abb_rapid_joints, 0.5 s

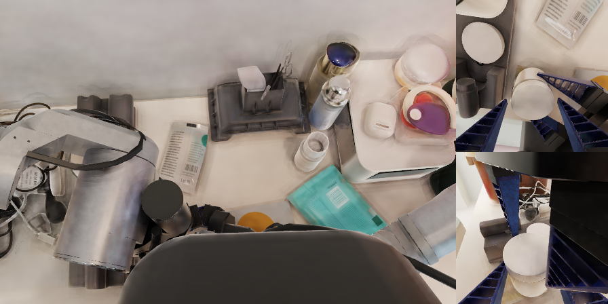R joints 111 -169 -67 -137 52 40 12, 190 97 56, 24 93 -27, 97 -25 0, 62. L joints 65 159 86 -141 101 65 -28, 190 98 83, 0 1 -100, 27 -96 -1, 76. Camera 134 -5 741, 27 -1 -96, -3 -100 0
T_ROB_R: MoveAbsJ [110.9,-168.5,-67.1,-137.3,52.0,39.7,11.7], vmax, fine, tool0;
T_ROB_R: g_MoveTo 61.8;
T_ROB_L: MoveAbsJ [64.6,158.9,85.7,-141.1,100.6,64.9,-28.0], vmax, fine, tool0;
T_ROB_L: g_MoveTo 75.7;

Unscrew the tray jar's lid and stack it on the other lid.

T_ROB_R: g_MoveTo 45.6;
T_ROB_L: MoveAbsJ [64.8,159.1,85.4,-141.1,100.1,64.7,-28.0], vmax, fine, tool0;
T_ROB_L: g_MoveTo 44.7;
